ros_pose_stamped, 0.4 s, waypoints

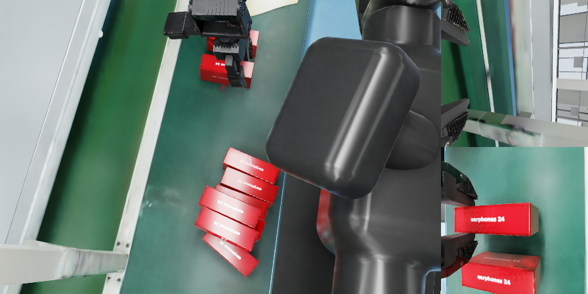R 212 -271 61, -25 1 -97, -1 -100 0, 40. L 374 339 279, 93 -24 -27, -25 -97 2, 82. Camera 183 174 994, 5 -26 -96, -98 -19 0
right_pose: {position: {x: 0.2123, y: -0.2706, z: 0.0612}, orientation: {x: -0.992, y: 0.003, z: 0.126, w: 0.003}}
right_gripper: {position: 0.0398}
left_pose: {position: {x: 0.3736, y: 0.3392, z: 0.2790}, orientation: {x: 0.791, y: -0.093, z: 0.599, w: 0.083}}
left_gripper: {position: 0.0824}

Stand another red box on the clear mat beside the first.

right_pose: {position: {x: 0.2119, y: -0.2742, z: 0.0537}, orientation: {x: -0.992, y: 0.001, z: 0.128, w: 0.002}}
right_gripper: {position: 0.0234}
